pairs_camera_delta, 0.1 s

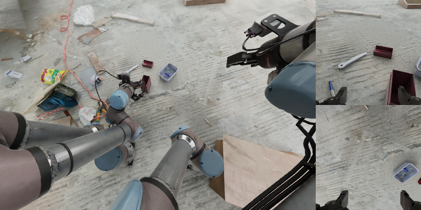R 316 -159 397, 5 -17 98, -100 -1 5, 87. L -165 -166 717, 3 -48 88, 100 0 -4, 87. Camera 754, -2 -34 -94

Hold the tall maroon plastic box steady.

L: position x=+20 y=-3 z=-6 rotation rx=+1.5 ry=+1.9 rz=+5.1 grip=+1
